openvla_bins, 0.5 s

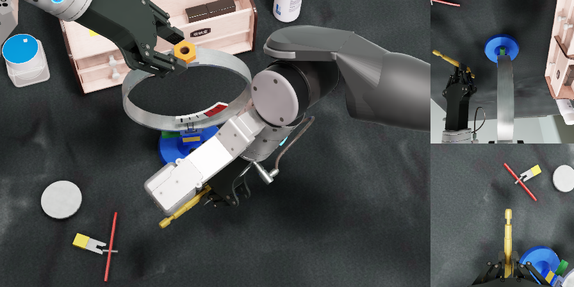R -17 65 852, -39 49 78, -64 -75 15, 10. L -47 -105 740, 64 28 71, -11 -88 45, 34. Camera 860, 0 -45 -89

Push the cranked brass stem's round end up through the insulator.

126 113 121 123 99 196 0 115 124 115 126 126 125 118
